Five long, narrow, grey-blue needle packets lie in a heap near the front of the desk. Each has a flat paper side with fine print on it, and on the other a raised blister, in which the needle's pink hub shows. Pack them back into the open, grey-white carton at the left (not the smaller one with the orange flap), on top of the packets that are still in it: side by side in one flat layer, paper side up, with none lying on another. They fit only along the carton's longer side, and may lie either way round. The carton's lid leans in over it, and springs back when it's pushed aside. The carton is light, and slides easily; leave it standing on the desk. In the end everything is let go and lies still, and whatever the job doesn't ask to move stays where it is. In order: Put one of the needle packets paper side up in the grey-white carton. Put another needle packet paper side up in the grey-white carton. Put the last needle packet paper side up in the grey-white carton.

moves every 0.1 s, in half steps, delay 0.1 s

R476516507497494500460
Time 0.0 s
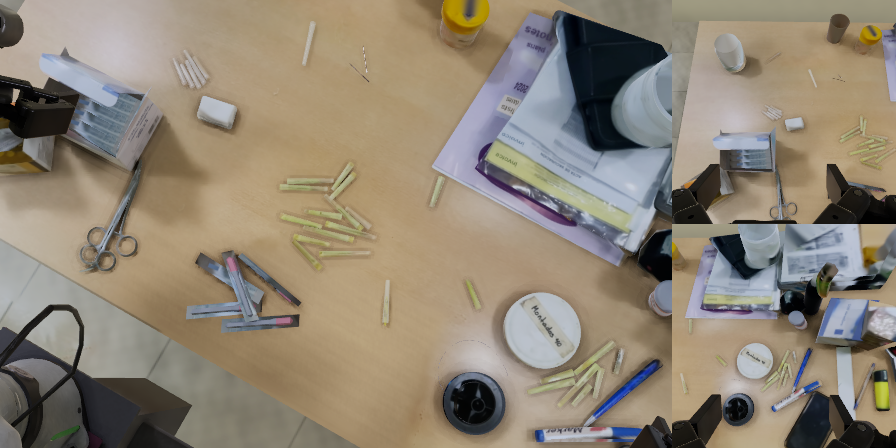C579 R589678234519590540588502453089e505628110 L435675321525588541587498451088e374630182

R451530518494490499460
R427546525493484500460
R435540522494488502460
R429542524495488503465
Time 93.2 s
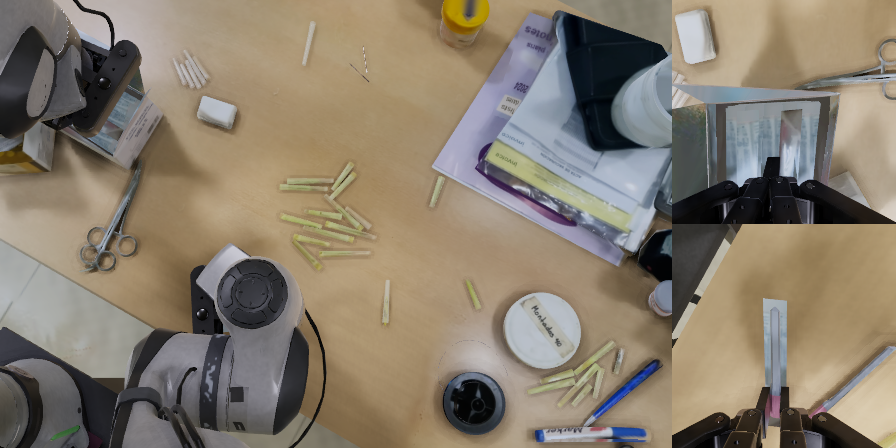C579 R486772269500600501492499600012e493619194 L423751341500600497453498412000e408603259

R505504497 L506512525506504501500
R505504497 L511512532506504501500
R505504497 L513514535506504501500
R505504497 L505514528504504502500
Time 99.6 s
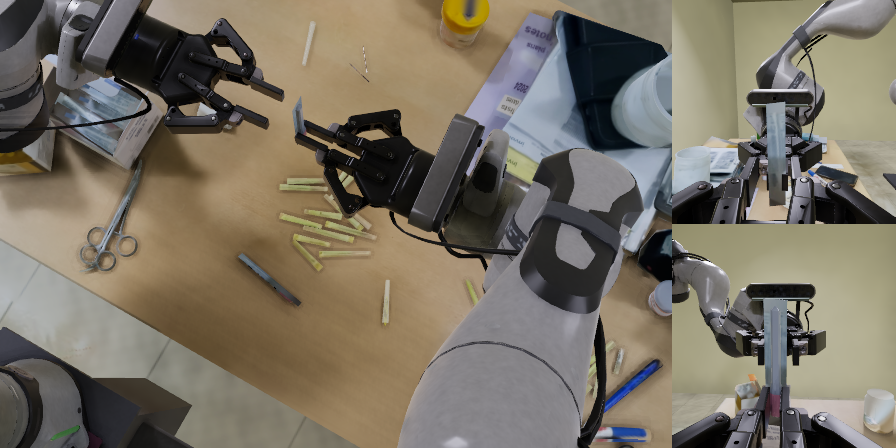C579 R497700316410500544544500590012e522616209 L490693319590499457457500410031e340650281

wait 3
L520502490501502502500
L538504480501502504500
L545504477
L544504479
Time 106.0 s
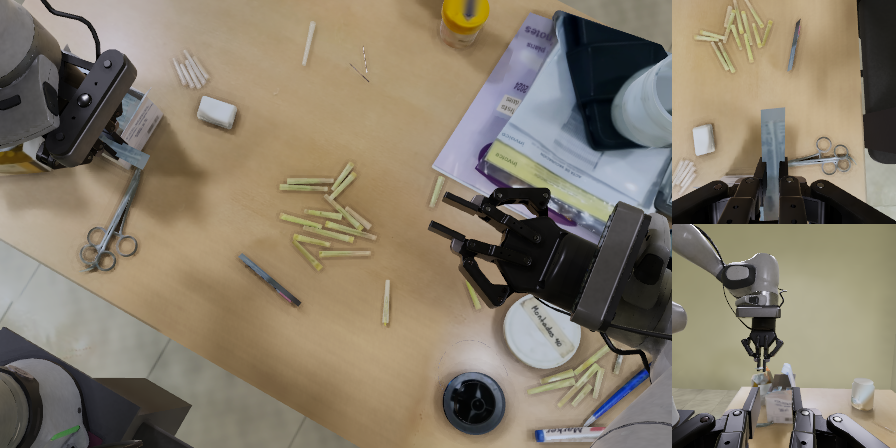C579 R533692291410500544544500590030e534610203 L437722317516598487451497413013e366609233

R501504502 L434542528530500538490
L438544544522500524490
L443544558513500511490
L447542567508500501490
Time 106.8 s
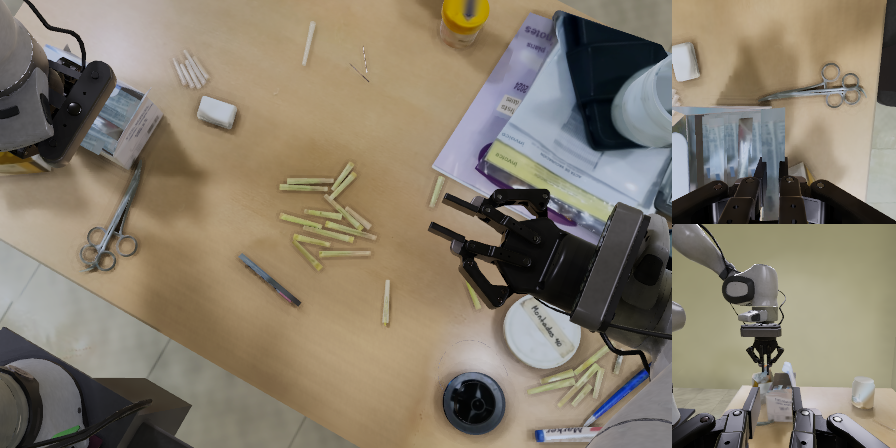C579 R533693291410500544544500590030e534611203 L421733327499600498453498412013e376605236

L510512559503506498490
L518510553503504498490
L523506545504504495490
L525504541504504495490
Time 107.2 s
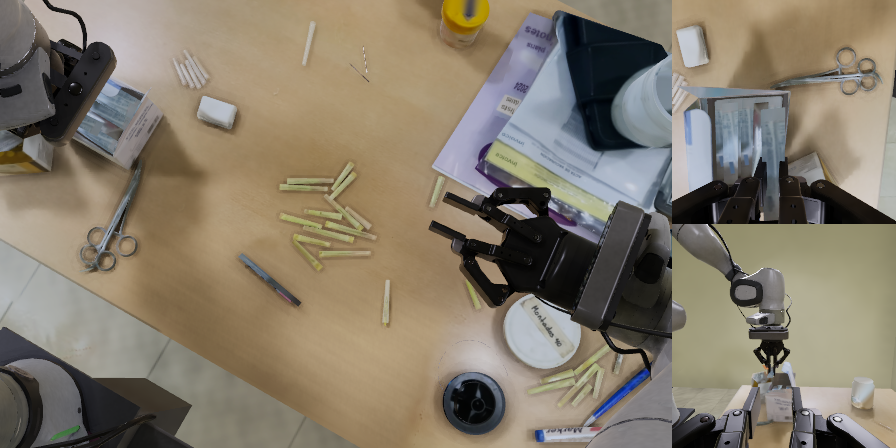C579 R533693292410500543543499590030e534611203 L420735334498600498453497412013e382603243

L526502536503504493490
L524502534503504493490
L523502533503504493490
L523502533503504493490
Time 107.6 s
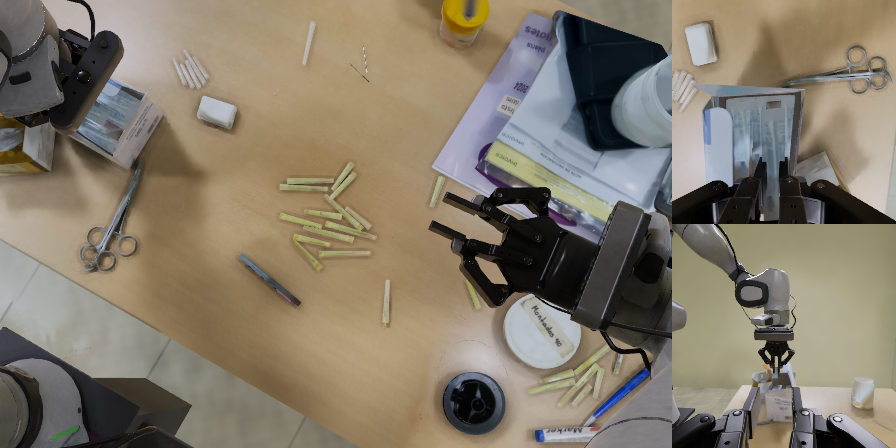C579 R533693292410501543543499590030e534611203 L421736337497600498453497412013e386602246

L521500526505504494490
L518500522505504494490
L517498517504504492490
L518498514504504492490
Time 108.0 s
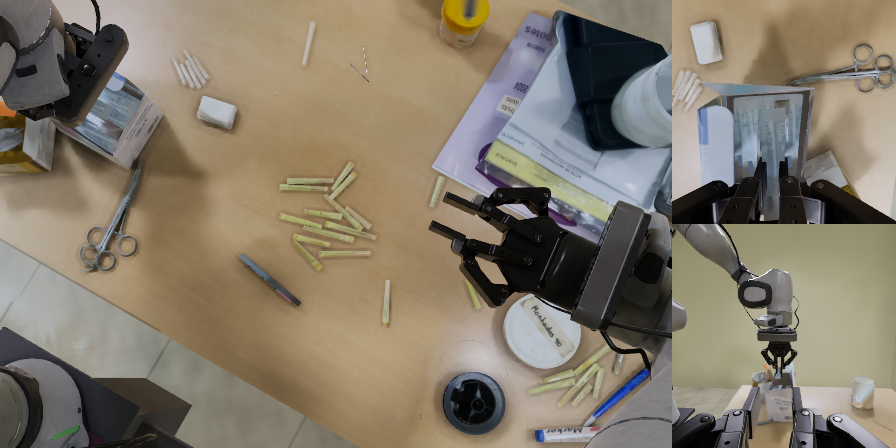C579 R533693292410501543543499590030e534611203 L422736339497600498453497412013e388602248

L517496513504504492490
L517496513504504492490
L514498510503504493490
L509498506
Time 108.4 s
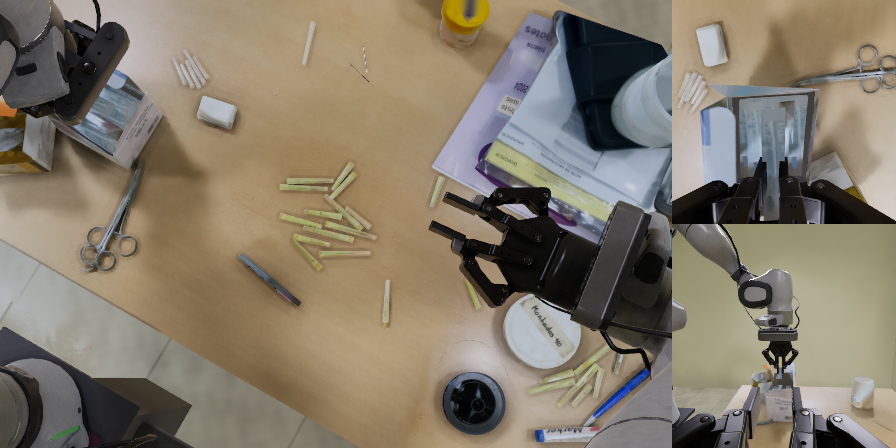C579 R533693292410501543543499590030e534611203 L423736341499600500452499412013e389602249

L505500504
hold
hold
hold
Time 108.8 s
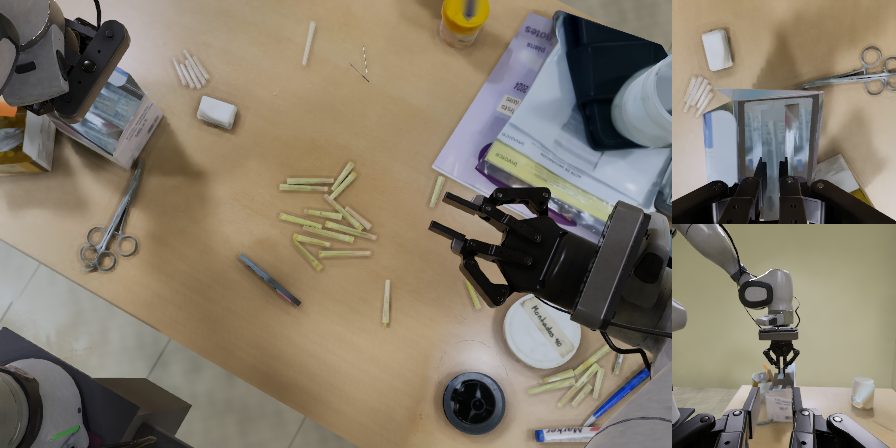C579 R533693292410500543543499590030e534611203 L424736341500600500451500413013e389602249

hold
L503524508
L506548515498504501490
L506564518
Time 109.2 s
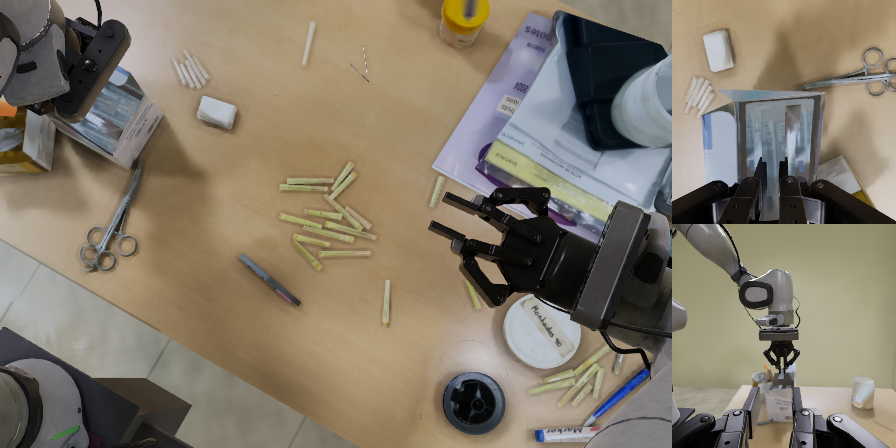C579 R533693292410500543543499590030e534611203 L424737342502600500451501413013e391602250

L500572517499506506490
L494570516501504509490
L491564511501502509490
L489546505500502507490
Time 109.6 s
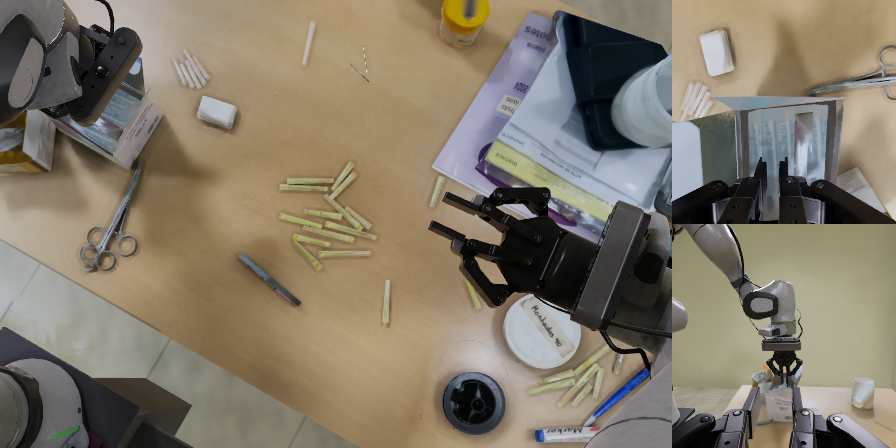C579 R533693292410500543543499590030e534611203 L426747344503600500449501414013e403603257

L490526503500502507490
L492512503
hold
L500504500
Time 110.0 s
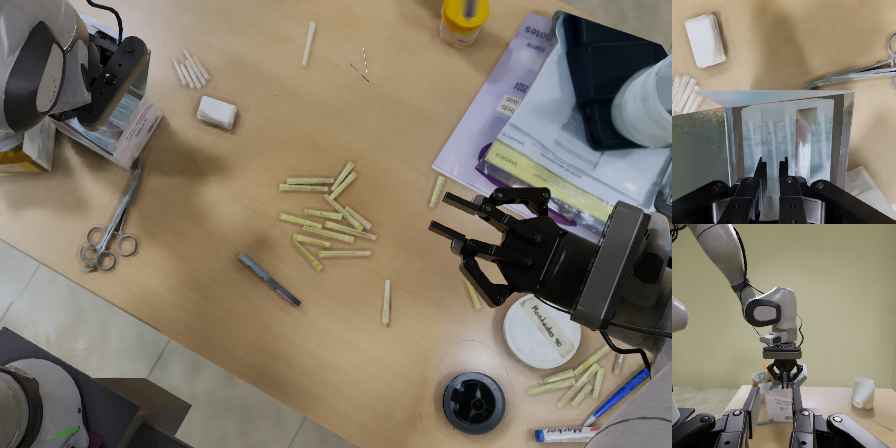C579 R533693292410500543543499590030e534611203 L425750344499600500448500414013e411604260

L500508497
L499510496
L499512496
L501512494
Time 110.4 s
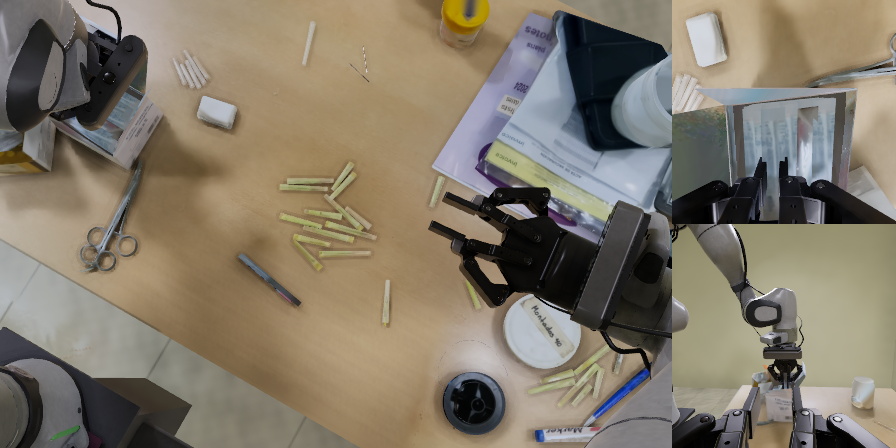C579 R533693292410500543543500590030e534611203 L425751345500600500448500414013e412604260

L502512496
L504510495
L504508495
L504504499
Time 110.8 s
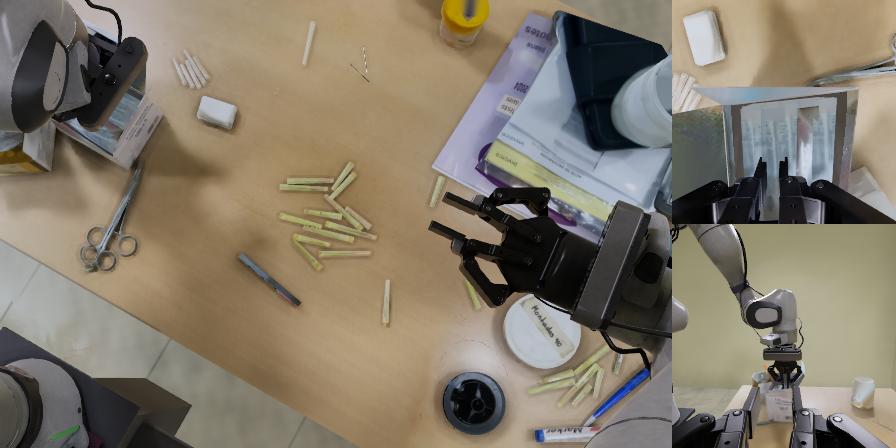C579 R533693292410500543543500590030e534611203 L425752345500600500448500414013e413604260

L505504504
L507504507
L510504510
L508504511
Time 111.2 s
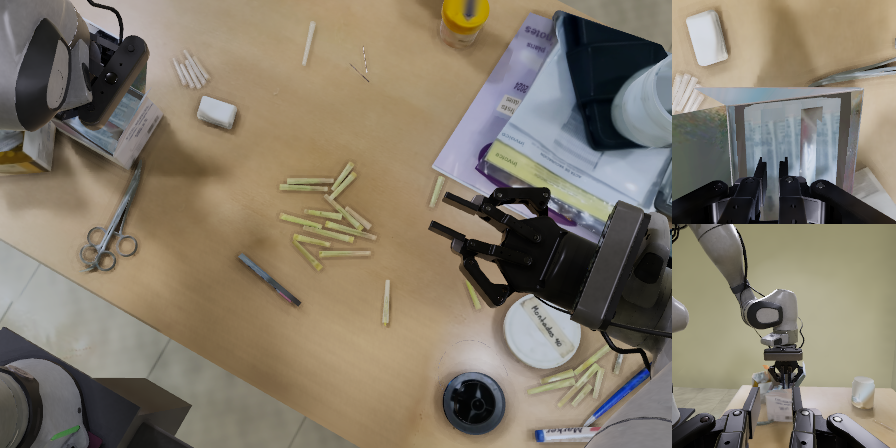C579 R533693292410500543543500590030e534611203 L425752346500600501448501414013e415605261

L508504511
L505504507
L501504502
L499504498
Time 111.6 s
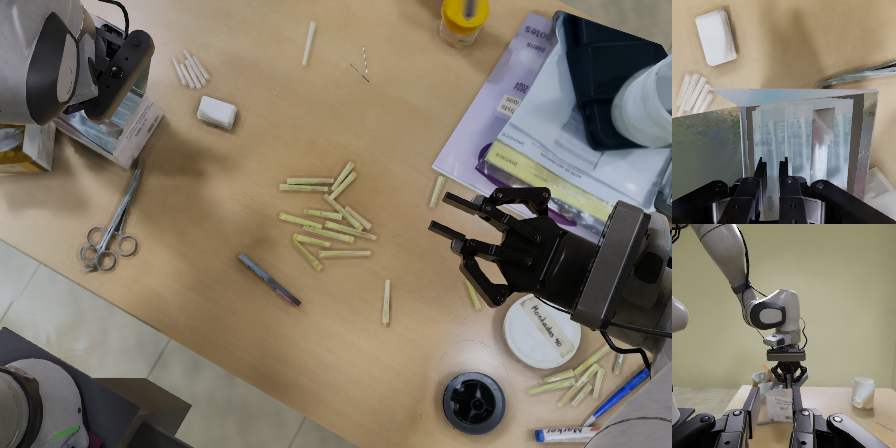C579 R533693292410500543543500590030e534611203 L426752348500600501448501415013e417605262

L499502496
L498502494
L498502494
L499498496
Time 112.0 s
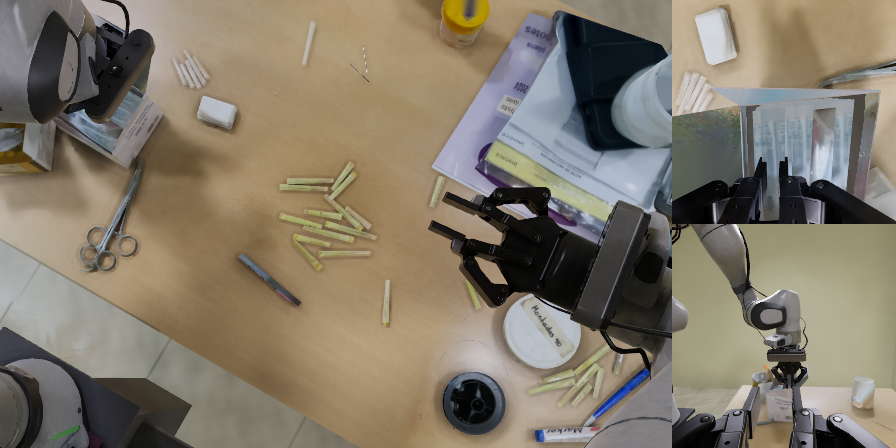C579 R533693292410500543543500590030e534611203 L426752348500600501448501414013e418606262

L501494494
L501492494
L501490494
L501490494
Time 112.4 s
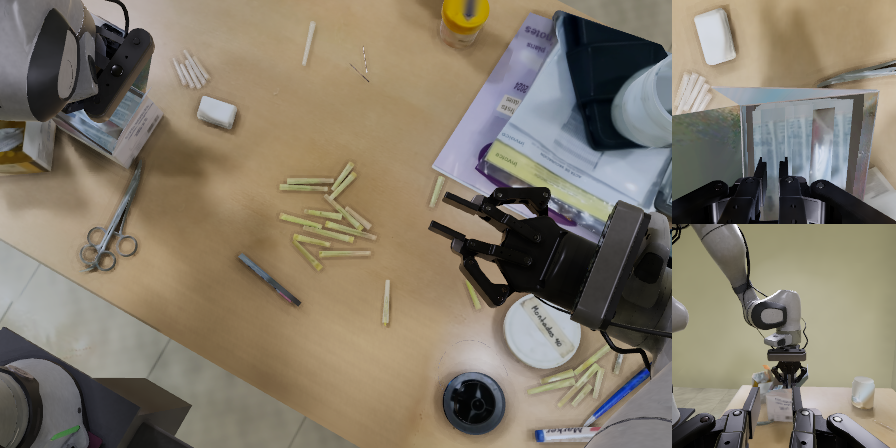C579 R533693292410500543543500590030e534611203 L426752348500600500448500414013e418606262

L498490494
L497490490
L496492483
L496492483
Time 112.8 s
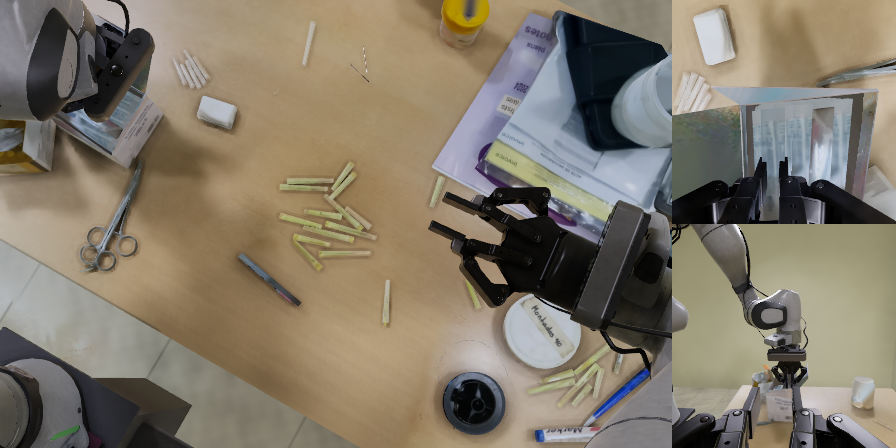C579 R533693292410500543543500590030e534611203 L426752348499600500448500415013e418606262

L498492484
L502492482
L503492480
L504492482
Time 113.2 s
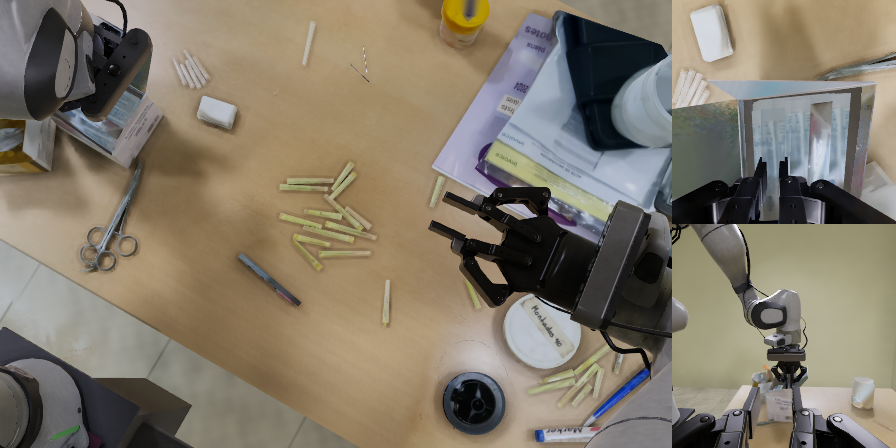C579 R533693292410500543543500590030e534611203 L425752348498600500447499415013e417605262

L504492482
L506494484
L505494487
L504496492
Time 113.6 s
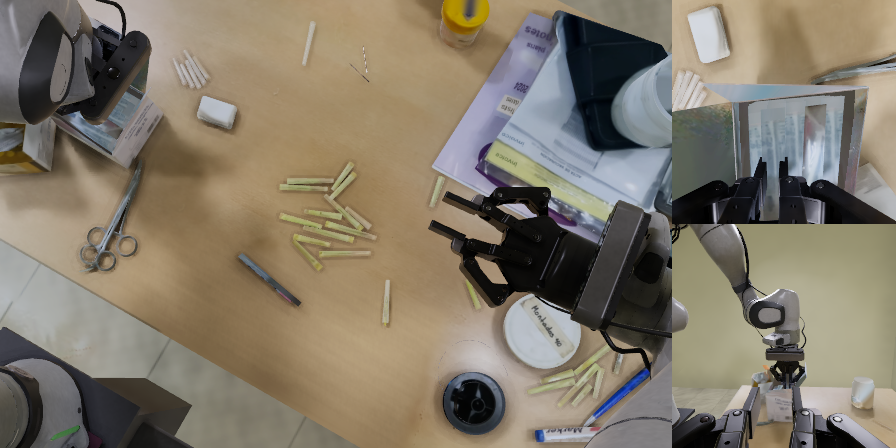C579 R533693292410500543543500590030e534611203 L425751346499600500448499415013e415605261

L503498498
hold
L501500504
L499502506
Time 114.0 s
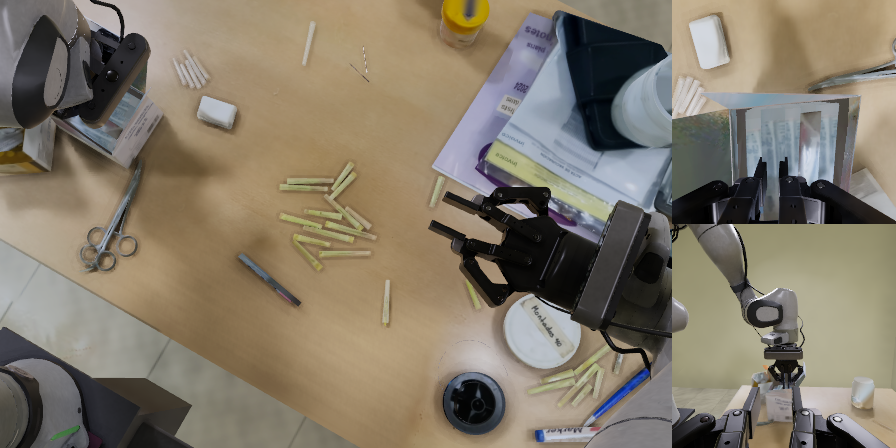C579 R533693292410500543543500590030e534611203 L426751345500600500448500414013e413604260

L499502506
L496502505
L496502505
L496502505
L496502505
L496502505
L493504505
L492504506
L493504505
L493504505
L495502503
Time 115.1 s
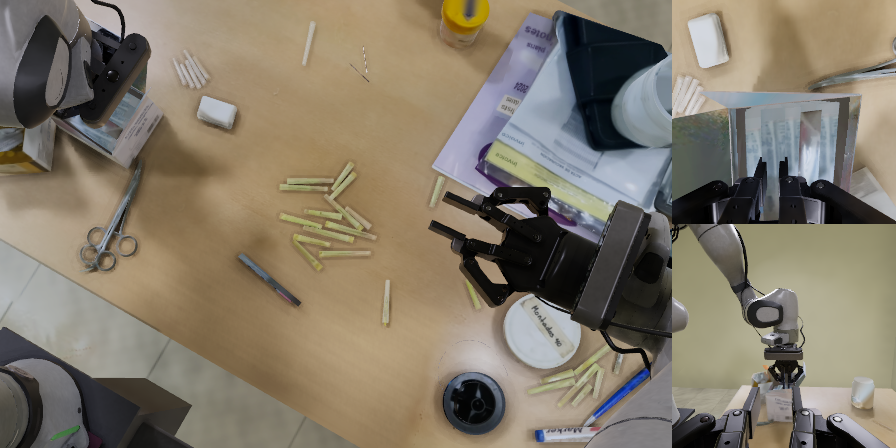C579 R533693292410500543543500590030e534611203 L425751345500600500448499414013e414604260

L495502503
L497502502500500500514
L497502502500500500505
L497502502499500498505
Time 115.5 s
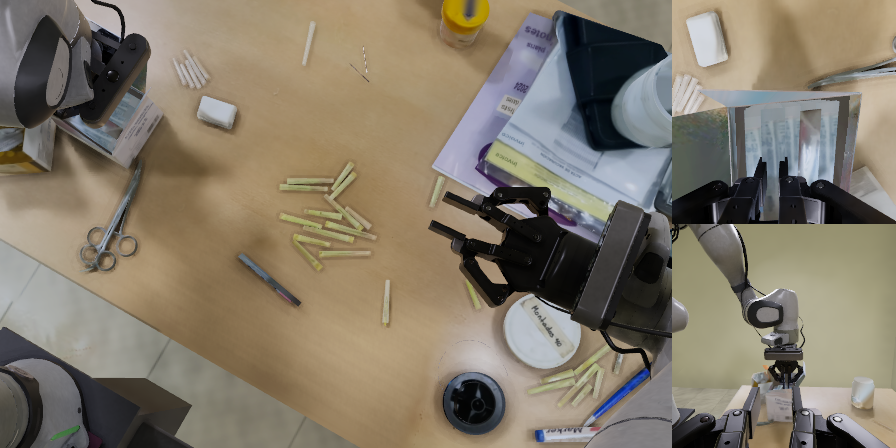C579 R533693292410500543543500590030e534611203 L425751345499600500448499414016e414604261

hold
hold
hold
hold
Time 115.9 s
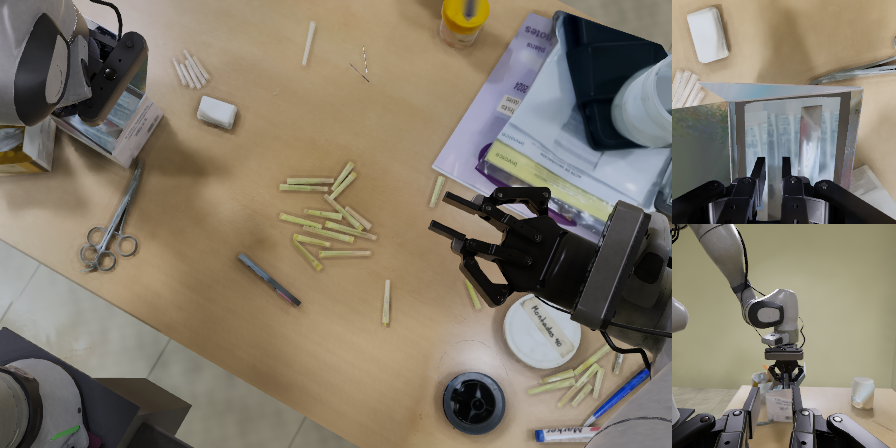C579 R533693292410500543543500590030e534611203 L424751346499600500449499414017e414605261

L504500499
L503500498
hold
hold
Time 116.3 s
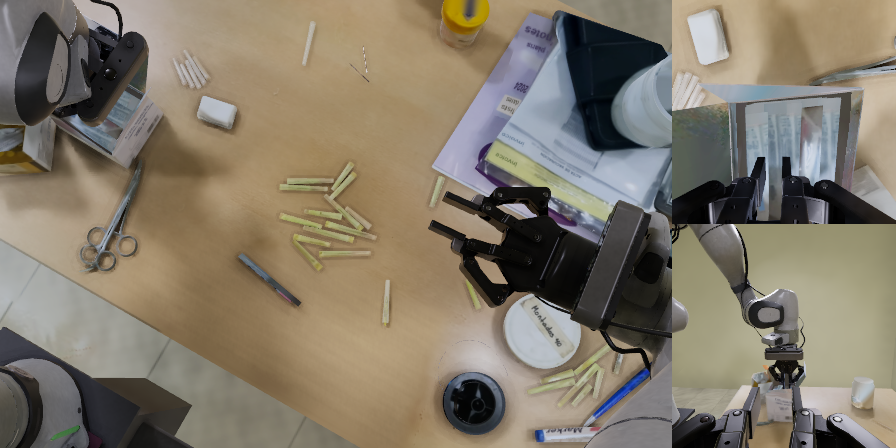C579 R533693292410500543543500590030e534611203 L425751346500600500448500414017e414605261

L502470496
L504440495
L492418469
L487406438501496494500
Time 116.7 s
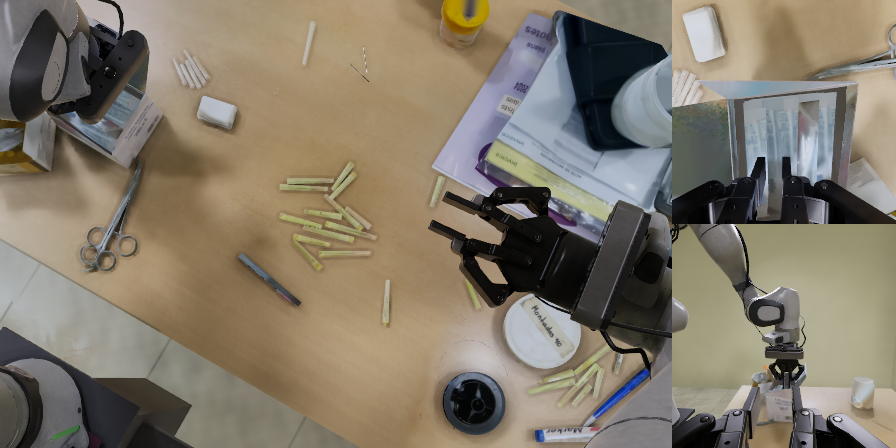C579 R533693292410500543543500590030e534611203 L424749346496600499447497416017e411604259

L490412411502494489500
L499422395504494485500
L510436397506496484500
L534450400505496487514
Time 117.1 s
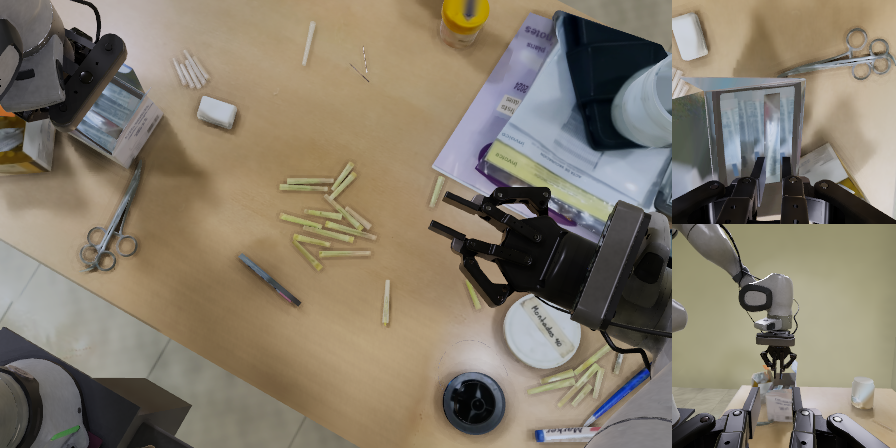C579 R533693292410500543543500590030e534611203 L419738338494600497447495415017e388603249

L551462399505498489514
L563470399505498494512
L548480423505498497500
L555496433505500497500
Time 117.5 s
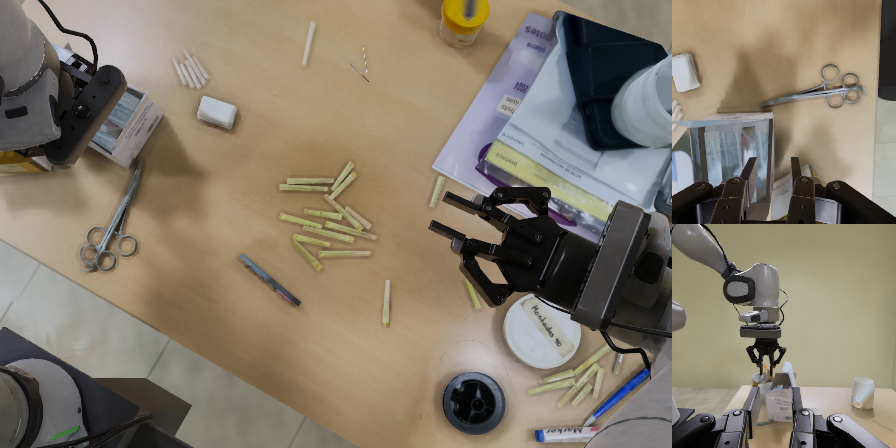C579 R533693292410500543543500590030e534611203 L425732325499600497447497415031e375605237

L560508440506502498500
L572518436
L564518449
L574522452505502497500
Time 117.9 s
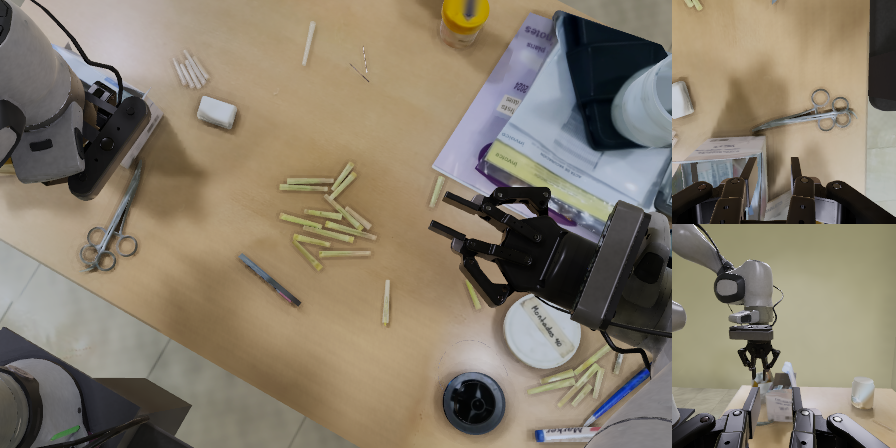C579 R533693292410500543543500590030e534611203 L432733317498600497446497416032e372606234

L581526455505502497500
L590530450504504495500
L576528458
L577530457
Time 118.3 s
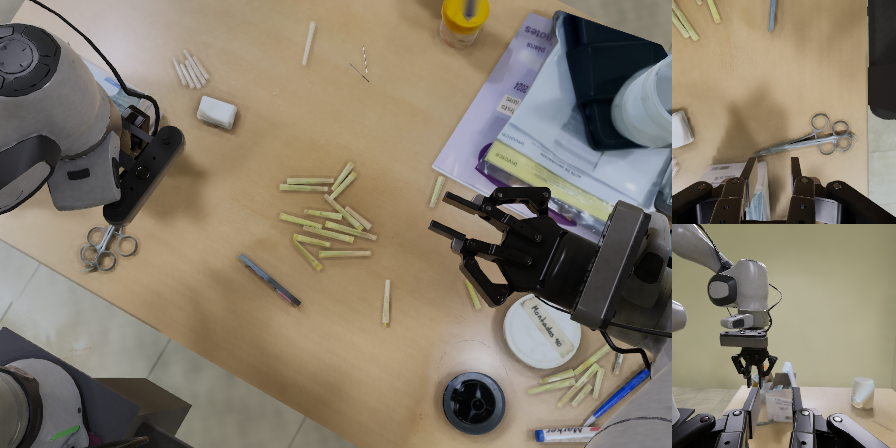C579 R533693292410500543543500590030e534611203 L441735311498600498443497418032e374606237

L581534455503500498500
L589536449503502498500
L573532458
L575534456
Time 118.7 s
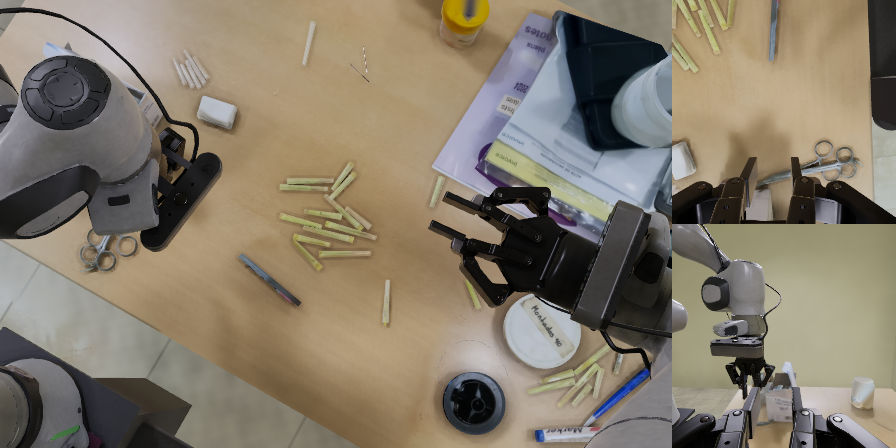C579 R533693292410500543543500590030e534611203 L451738305498600498441498419032e378604241

L579534456502500496500
L587536450
L571530462
L572530460503500498500
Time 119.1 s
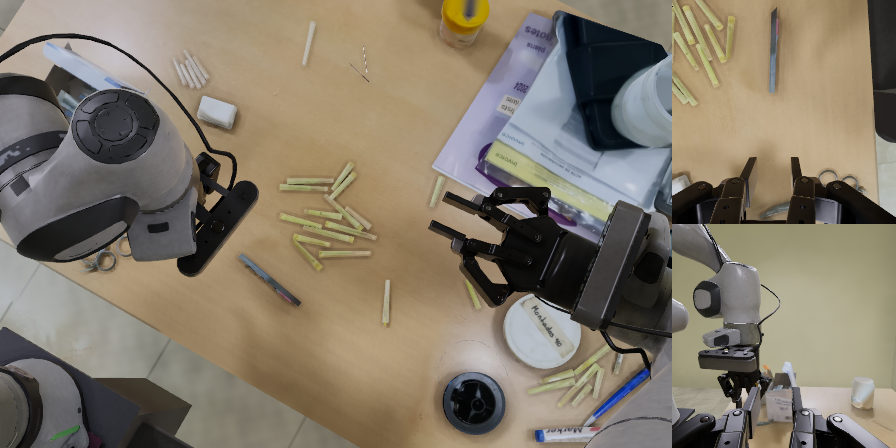C579 R533693292410500543543500590030e534611203 L461742299499600498439498421032e386602245

L578530461503500498500
L588532454503502498500
L572528463
L572536466504500499490
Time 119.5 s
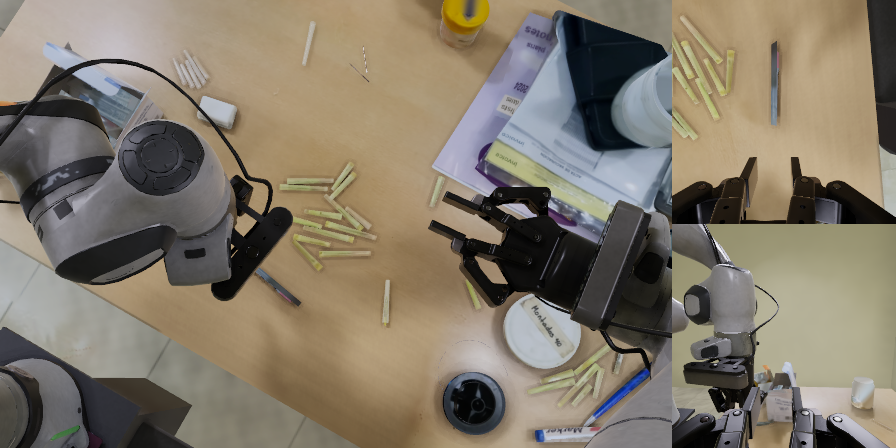C579 R533693292410500543543500590030e534611203 L470745293499600498437498422032e395601248

L570542467503500498490
L572544466503500498492
L561540471
L544544483
